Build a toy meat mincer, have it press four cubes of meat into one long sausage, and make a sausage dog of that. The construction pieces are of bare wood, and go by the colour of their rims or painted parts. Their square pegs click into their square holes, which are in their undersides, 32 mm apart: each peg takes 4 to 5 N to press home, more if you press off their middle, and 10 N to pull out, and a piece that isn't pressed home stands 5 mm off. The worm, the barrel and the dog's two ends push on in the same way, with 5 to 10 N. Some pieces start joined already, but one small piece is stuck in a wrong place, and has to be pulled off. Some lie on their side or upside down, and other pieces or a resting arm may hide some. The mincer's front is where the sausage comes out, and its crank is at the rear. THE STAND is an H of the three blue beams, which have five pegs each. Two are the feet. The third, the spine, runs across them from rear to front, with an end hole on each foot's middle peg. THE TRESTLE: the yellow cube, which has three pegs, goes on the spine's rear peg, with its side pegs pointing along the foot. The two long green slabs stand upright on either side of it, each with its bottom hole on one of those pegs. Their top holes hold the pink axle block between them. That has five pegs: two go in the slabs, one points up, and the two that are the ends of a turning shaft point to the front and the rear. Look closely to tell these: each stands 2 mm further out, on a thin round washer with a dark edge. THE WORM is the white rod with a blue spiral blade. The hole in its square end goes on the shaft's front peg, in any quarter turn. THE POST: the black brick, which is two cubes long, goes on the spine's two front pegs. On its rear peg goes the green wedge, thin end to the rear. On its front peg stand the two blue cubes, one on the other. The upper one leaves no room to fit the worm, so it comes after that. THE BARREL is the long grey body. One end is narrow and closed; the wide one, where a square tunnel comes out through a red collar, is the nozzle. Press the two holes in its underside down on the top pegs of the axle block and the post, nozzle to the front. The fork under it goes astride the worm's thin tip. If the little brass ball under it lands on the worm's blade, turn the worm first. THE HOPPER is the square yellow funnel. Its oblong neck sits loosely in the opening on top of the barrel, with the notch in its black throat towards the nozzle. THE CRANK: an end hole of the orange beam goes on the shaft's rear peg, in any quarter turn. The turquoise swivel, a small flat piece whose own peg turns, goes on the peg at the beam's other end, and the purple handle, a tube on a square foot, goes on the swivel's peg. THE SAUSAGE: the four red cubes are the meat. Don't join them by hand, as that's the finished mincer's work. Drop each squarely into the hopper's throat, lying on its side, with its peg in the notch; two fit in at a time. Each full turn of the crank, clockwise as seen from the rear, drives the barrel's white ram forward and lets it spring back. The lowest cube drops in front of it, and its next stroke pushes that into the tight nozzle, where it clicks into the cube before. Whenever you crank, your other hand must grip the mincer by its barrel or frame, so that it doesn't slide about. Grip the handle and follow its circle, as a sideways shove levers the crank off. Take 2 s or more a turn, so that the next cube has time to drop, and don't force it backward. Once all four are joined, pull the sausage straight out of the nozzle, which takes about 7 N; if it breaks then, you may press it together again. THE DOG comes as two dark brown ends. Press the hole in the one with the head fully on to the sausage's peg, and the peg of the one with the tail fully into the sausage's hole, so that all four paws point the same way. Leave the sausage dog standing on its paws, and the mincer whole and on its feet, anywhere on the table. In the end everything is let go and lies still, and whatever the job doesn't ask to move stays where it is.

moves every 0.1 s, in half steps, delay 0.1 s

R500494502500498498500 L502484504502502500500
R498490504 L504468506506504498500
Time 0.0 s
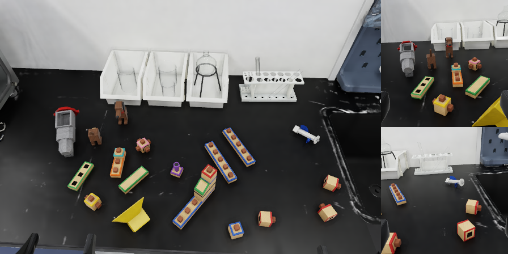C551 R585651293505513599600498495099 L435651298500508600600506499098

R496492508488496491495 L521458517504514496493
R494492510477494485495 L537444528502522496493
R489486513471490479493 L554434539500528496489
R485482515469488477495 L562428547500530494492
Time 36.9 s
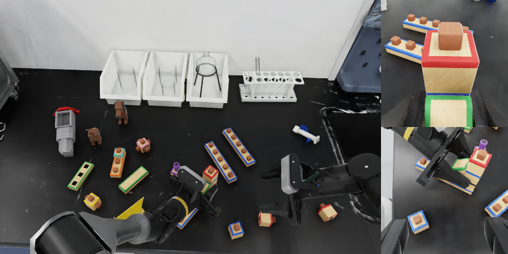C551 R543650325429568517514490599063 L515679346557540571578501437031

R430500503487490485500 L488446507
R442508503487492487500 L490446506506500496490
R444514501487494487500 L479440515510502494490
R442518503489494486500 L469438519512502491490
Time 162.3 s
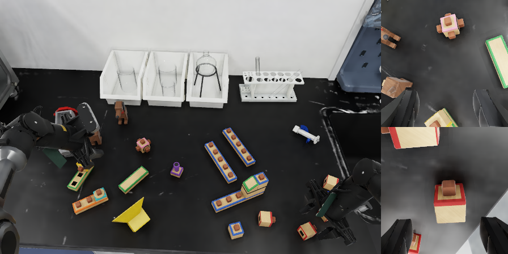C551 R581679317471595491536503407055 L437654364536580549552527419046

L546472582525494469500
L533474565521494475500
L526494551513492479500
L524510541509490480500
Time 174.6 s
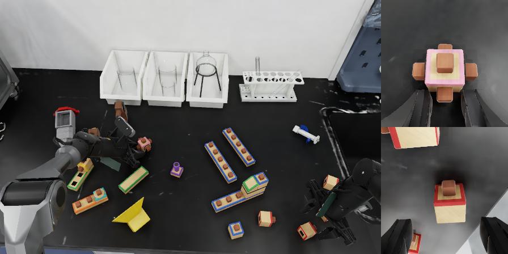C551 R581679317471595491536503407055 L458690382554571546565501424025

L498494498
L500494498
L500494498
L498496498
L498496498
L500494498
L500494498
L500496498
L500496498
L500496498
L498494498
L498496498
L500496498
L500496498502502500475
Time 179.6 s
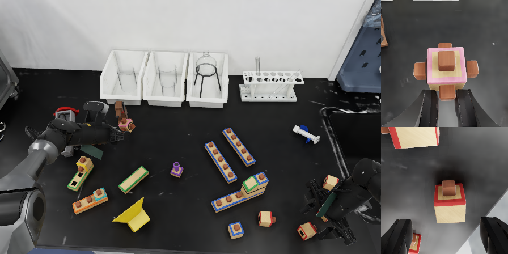C551 R581679317471595491536503407055 L449666382549565558587464467013

L462464500486456469490
L462466500486456469490
L462468500486456469490
L462470500486456469490
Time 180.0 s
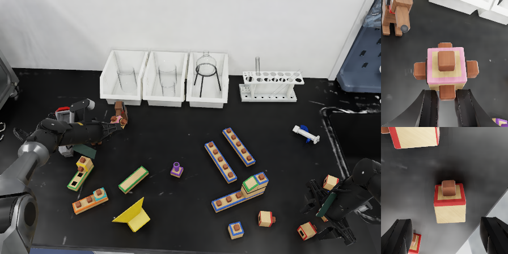C551 R581679317471595491536503407055 L444662380547564561585448489013

L460472498486456469490
L460474496486456469490
L462478496486456469490
L462480496486456467490
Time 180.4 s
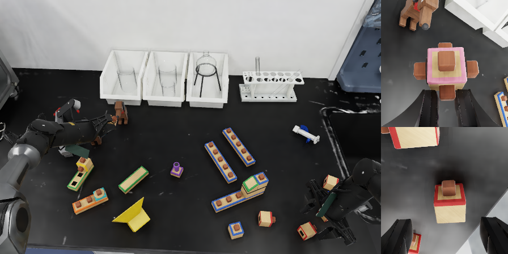C551 R581679317471595491536503407055 L440658379543563564575435513013

L462482496486456467490
L462484494486456467490
L462484494486456467490
L462486494486458467490
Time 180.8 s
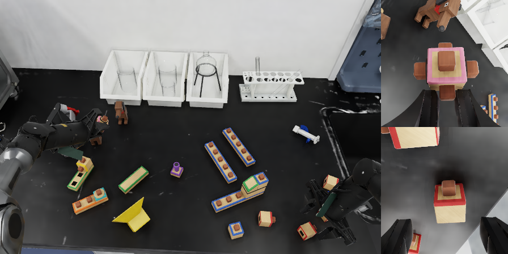C551 R581679317471595491536503407055 L436656377540562567558426534013

L462486494488458467490
L464488494488458467490
L464488492488458467490
L470492497493468478490
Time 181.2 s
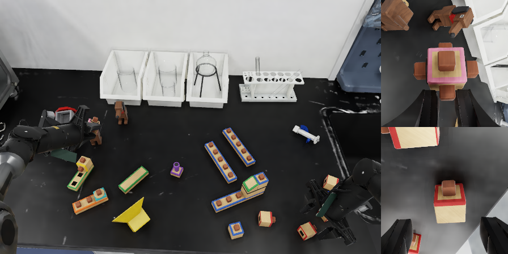C551 R581679317471595491536503407055 L432654374538562569535421551013

L472494497493470480490
L474496497493472480490
L472496497493470478490
L472498495493472480490
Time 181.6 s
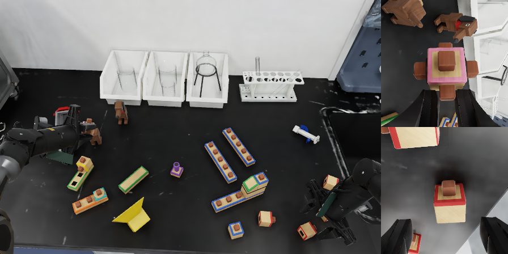C551 R581679317471595491536503407055 L430653373536561571520421558013

L470498495493470480490
L472498495493470478490
L474498499495476484490
L480500503498484490490
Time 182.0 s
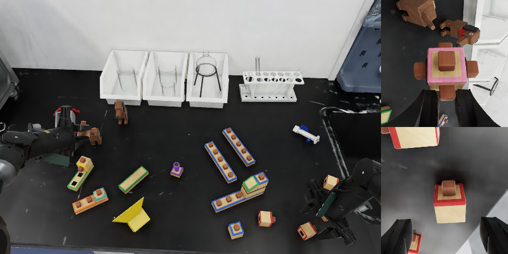C551 R581679317471595491536503407055 L427652371533561572504423564013

L482502505500490496490
L486502507502492500490
L486502507502492500490
L486502507502492500490
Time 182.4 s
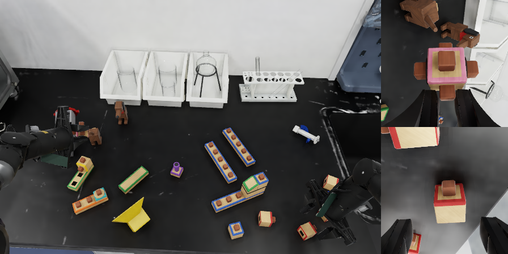C551 R581679317471595491536503407055 L427652371533561572502423564013

L486502507502492500490
L486502507502494500490
L488502507502494500490
L488502507502494500490
L486502507502494500490
L486502507502494500490
L486502507502492500490
L488502505502492500490
L480502499497482488490
L474502493493472478490
L469504489488464469490
L465506488486460467490
L465508486486458465490
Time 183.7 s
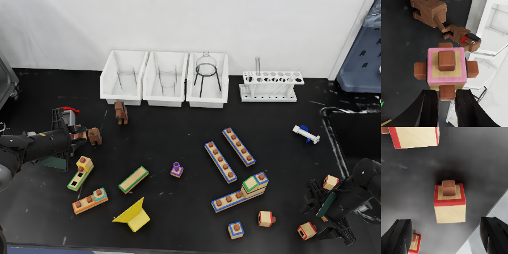C551 R581679317471595491536503407055 L425652369531561573483429568013

L467512486486458465490
L467516484484458465490
L469518483484458465490
L469522481484458465490
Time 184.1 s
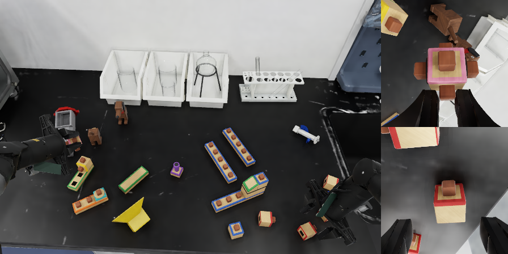C551 R581679317471595491536503407055 L421653365528562573456441567013

L471526481484460467490
L471530479484460467490
L473532479482460465490
L475536477482460465490
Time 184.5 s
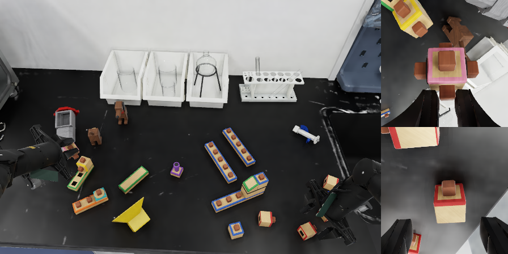C551 R581679317471595491536503407055 L419656361525564572434457562013

L477538477480460465490
L479544475480460465490
L479546473480460465490
L481550475481464469490
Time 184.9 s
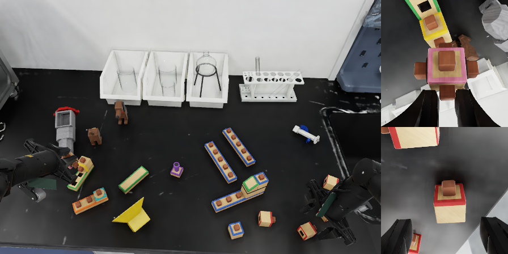C551 R581679317471595491536503407055 L417661357524567570417476551013

L483546479483468473490
L485542483485472479490
L490532490489482484490
L490530492491486488490
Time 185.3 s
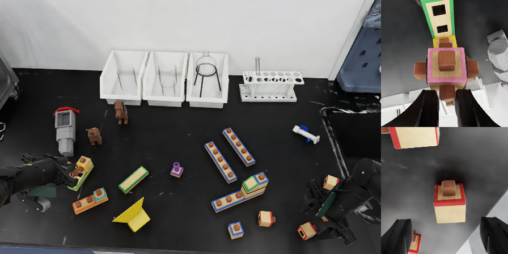C551 R581679317471595491536503407055 L415666353522570568409489541013

L492530494494488490490
L494536494492488490490
L492538494492490492490
L492536494492490492490
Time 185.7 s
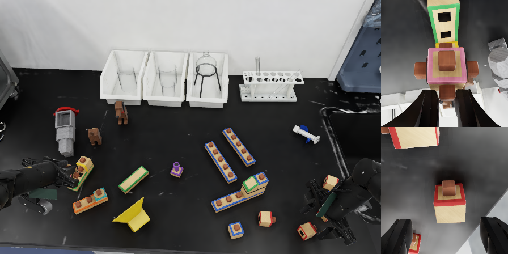C551 R581679317471595491536503407055 L415667353522570568408492538013

L492538496492492494490
L492540496492494494490
L492538496494494496490
L494534496494496496490
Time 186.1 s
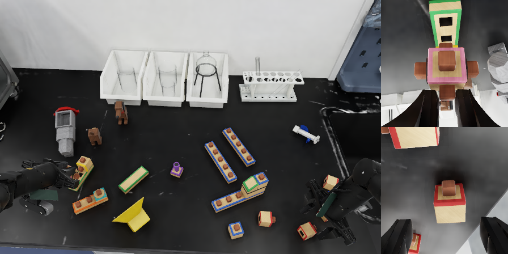C551 R581679317471595491536503407055 L415668353522570568407493536013

L494530498494496496490
L494530498494496496490
L494530498492496496490
L494528496492496496490
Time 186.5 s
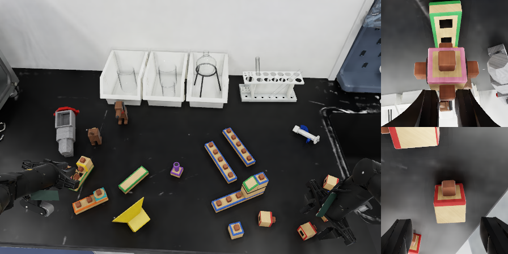C551 R581679317471595491536503407055 L415669353521569569407494536013

L494528496492496496490
L494528496494496498490
L494528498494498498490
L494528496494498498490
